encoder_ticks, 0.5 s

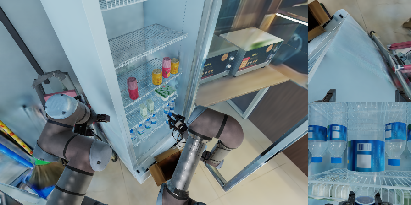R joints 60 -43 127 -263 -27 0, 598 -132 815, 84 54 0, -54 84 0, 30. L joints 71 -126 111 -102 -81 -15, 373 268 1071, 48 1 -88, 2 100 2, 87. Camera -71 -9 1666, 68 -1 -73, -2 -100 -1
2727,1556,3490,-939,1741,2044,30,2858,610,3316,891,1131,1880,87

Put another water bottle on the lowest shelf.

2792,1602,3418,-913,1676,2046,0,2858,610,3316,891,1131,1880,87
